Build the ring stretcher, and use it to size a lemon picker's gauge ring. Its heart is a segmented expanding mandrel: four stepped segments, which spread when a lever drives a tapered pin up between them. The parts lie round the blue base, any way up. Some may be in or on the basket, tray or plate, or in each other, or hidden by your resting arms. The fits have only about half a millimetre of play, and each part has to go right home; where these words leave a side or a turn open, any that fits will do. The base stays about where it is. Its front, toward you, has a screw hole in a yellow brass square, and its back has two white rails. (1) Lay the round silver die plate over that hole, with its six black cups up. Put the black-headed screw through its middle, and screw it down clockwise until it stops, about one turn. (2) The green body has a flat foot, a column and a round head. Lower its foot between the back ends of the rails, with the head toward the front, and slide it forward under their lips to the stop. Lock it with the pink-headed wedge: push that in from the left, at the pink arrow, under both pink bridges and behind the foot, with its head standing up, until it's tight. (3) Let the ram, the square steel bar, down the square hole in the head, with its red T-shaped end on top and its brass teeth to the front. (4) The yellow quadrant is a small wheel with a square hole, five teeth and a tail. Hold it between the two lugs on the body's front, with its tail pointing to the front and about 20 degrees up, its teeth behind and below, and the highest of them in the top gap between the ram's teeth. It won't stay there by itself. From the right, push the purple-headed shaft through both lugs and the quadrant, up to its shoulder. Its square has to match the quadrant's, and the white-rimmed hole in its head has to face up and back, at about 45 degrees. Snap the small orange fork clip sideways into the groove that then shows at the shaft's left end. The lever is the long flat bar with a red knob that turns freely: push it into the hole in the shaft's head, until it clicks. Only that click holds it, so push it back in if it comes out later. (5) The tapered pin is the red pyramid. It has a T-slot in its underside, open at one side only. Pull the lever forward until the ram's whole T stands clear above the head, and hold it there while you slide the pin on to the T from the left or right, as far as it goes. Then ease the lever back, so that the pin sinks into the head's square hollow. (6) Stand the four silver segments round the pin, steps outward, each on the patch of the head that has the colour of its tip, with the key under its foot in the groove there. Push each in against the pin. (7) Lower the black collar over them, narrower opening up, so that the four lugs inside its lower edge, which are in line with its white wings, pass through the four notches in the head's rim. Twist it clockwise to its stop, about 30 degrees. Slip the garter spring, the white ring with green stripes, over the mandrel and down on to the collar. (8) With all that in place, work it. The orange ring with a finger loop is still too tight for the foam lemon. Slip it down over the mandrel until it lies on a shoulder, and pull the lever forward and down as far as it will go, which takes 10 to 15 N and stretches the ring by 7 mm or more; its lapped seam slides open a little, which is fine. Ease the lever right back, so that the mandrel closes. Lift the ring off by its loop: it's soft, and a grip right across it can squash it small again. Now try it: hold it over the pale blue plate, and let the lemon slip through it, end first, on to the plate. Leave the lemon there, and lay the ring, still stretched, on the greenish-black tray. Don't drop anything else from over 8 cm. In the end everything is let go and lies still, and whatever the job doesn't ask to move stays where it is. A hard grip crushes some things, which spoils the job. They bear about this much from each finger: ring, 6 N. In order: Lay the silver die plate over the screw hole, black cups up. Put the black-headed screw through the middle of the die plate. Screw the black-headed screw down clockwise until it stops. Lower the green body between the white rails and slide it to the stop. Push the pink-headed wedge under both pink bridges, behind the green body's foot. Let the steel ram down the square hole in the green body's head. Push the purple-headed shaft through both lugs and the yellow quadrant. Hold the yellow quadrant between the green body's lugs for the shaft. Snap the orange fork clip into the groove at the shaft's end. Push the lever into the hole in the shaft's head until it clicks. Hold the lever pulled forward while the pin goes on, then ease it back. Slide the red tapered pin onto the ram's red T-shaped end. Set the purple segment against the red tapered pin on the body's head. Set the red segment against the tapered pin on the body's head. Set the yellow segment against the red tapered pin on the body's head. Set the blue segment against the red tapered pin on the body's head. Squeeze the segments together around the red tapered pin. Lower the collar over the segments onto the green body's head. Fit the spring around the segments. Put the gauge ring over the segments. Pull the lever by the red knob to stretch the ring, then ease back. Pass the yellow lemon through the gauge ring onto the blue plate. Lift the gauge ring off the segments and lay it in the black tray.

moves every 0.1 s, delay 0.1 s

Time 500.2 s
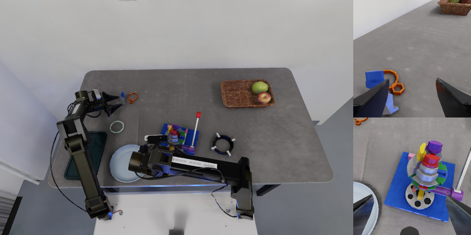C558 R482687335501569572600499499084 L413726423584529547549500413054

L485510514501497499500
L483513514500496500500
L485513511500497500500
L488510510501497500500
L490509508
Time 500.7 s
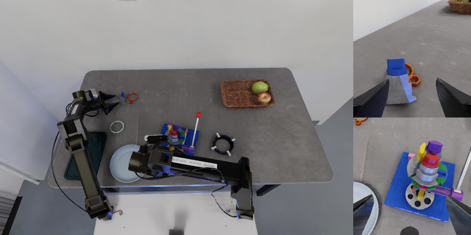C558 R482687335501569572600499499084 L407729428582527550552500415054

L493507506
L493507505
L493508505500498500500
L492509504
L491509505
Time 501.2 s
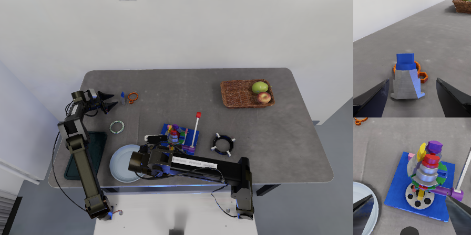C558 R482687335501569572600499499084 L404730430581526552554500416054

L493508504
L496507502
L498505501
L499505501
L498505501
L498505501
L499505501
L499505501
L498505501
L498505501
L498505501
L499505501
L499505501
L499504501
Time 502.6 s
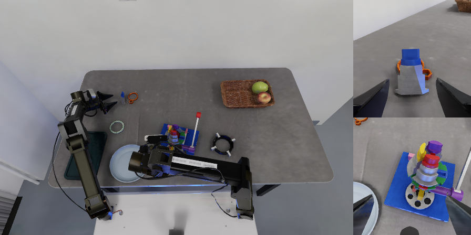C558 R482687335501569572600499499084 L403732431581527553555500416054

L499504501
L499504501
L499504501
L499502501
hold
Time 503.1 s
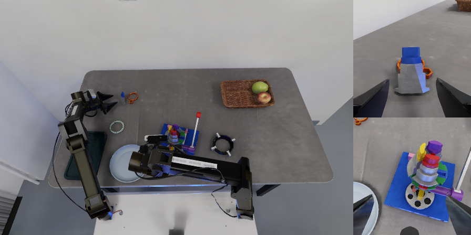C558 R482687335501569572600499499084 L403732431581526553555500416054

hold
hold
L505502505
L510505509
L516507512
L520507513
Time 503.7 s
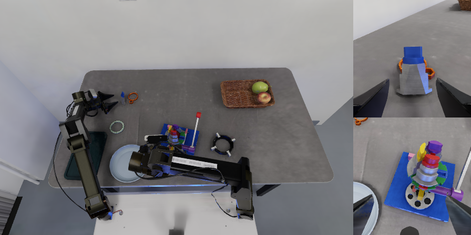C558 R482687335501569572600499499084 L404734433581526553555500416054

L518505513
L516505513
L511504510
L508503507
L504501504
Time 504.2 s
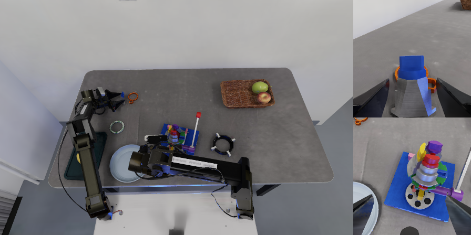C558 R482687335501569572600499499084 L413736438581527552554500416054

L501501503
L500501502499499501460
L500501501499499501460
L501501500499499500460
L501501500500499500465
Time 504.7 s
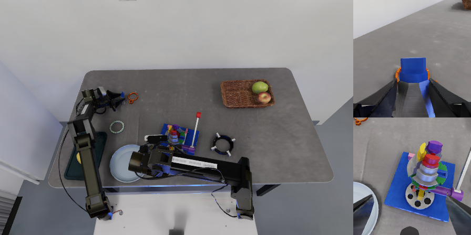C558 R482687335501569572600499499084 L413736438581527553555500416036

L500501500500499500465
L501501501499500501465
L501493501
L501486500
L501476500
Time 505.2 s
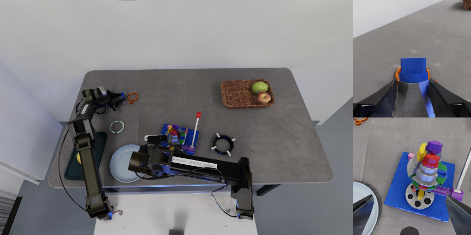C558 R482687335501569572600499499084 L413736438580528553555499417036

L501465500
L501467501
L501476500
L502488499
L502493499
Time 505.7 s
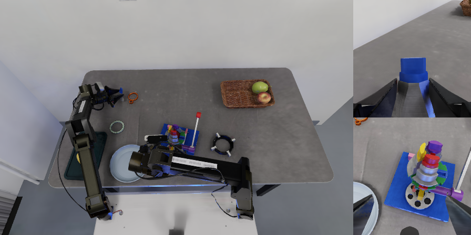C558 R482687335501569572600499499084 L413727439580528553555499417036

L501492500
L501492500
L501493500
L501492501
L501492501
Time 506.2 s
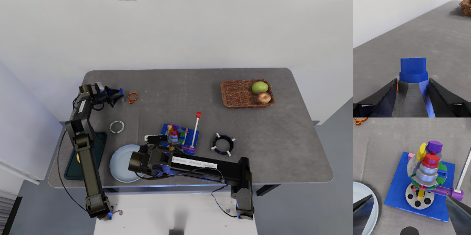C558 R482687335501569572600499499084 L413727438580528553555498417036

L501492500
L501494500
L502494500
L502494500
L501494500
L501493500
L501493500
L501493500
L501493500
L501493500
L501493500
L501494500
L501496500
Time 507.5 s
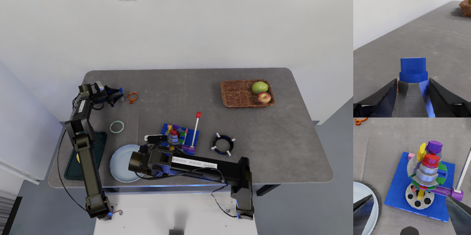C558 R482687335501569572600499499084 L413726438580528553555499417036

hold
hold
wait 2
R506489500498497503487 L510492498501501500490
R511479500497493505487 L521485496501503501490
R519463500497488509470 L535473493502504502490
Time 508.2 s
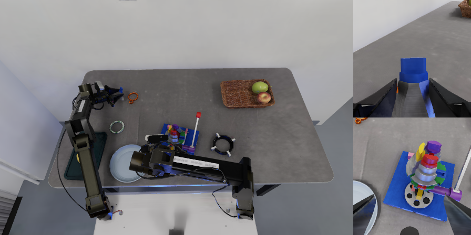C558 R483685335499570571600500501076 L415724438581528552555500416036

R521456500497484510477 L544469489501505502490
R523454498499481510476 L546468486501505502490
R523455495502480510487 L544469484501505503490
R517466495503483507493 L536475484501503502490
R512476496503485505500 L530480485501503502490
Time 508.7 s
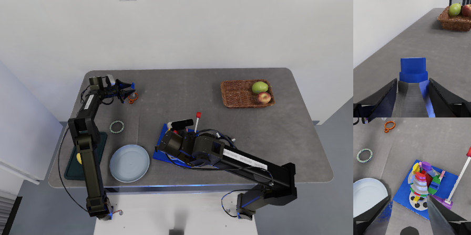C558 R495665334471569567596516525040 L436708432585528545545505411036

R508483497502486503500 L526482487500502502490
R504488497501491503500 L515490492
R499495500501491500500 L516489489500501502490
R496502502499489497500 L519489486500501502490
R496503503499487496500 L524484483500502502490
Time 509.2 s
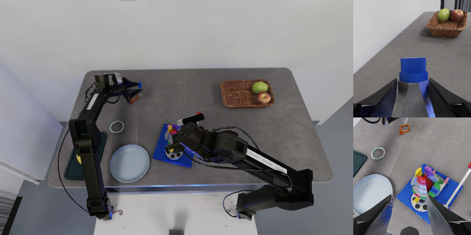C558 R499660334460568562590516540039 L447701425586529542541508409036

R496501501499491498500 L518487489
R495502502500490498500 L516489488500502501490
R494504503499488497500 L517490484500501501490
R494505504499486496500 L523485479500502502490
R494502502499490499500 L517487487
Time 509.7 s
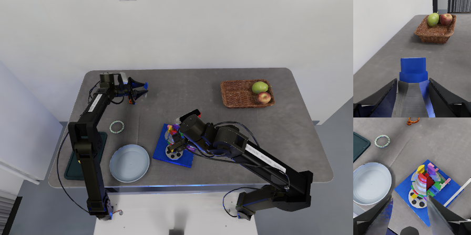C558 R498663336457572554584511553039 L457693418588530538536510407036

R495501502500490499500 L514490486501502501490
R495502503500488499500 L514492482500501501490
R494503505500486498500 L521485477501502502490
R494500503500489500500 L516487485
R494500502500489501500 L513490484501502501490
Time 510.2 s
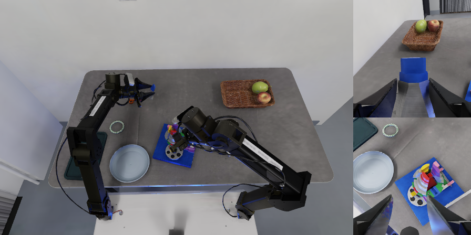C558 R498665337453576545575507566039 L467686408589530533531514406036

R495499503500487501500 L513493480500501502490
R494500505501485501500 L519488474501502502490
R494500502501489501500 L514489482
R495498502501489502500 L511492483501502501490
R495499504501487502500 L511493479500501501490
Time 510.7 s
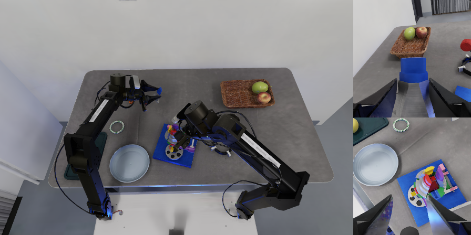C558 R497667339448577537564506577039 L475681398591530529526516405036

R496499506502485502500 L516488471501503501490
R495497502502489503500 L512490481
R496496502503488504500 L509493481501501501490
R496495504503486505500 L509495476500501502490
R496495506503485505500 L514489468501503502490
